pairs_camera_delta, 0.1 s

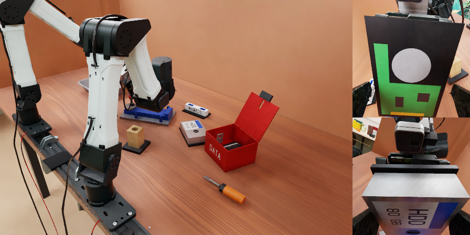R -155 -144 900, -68 -37 63, 67 -65 35, 74. L -183 -149 936, 73 53 -43, -68 62 -40, 90. Camera 521, 0 -87 -50

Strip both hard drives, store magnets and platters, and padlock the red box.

R: position x=+0 y=-2 z=-2 rotation rx=+1.0 ry=-0.1 rz=-0.8 grip=-42 | L: position x=-9 y=-18 z=+12 rotation rx=+4.4 ry=+2.2 rz=-3.6 grip=+1
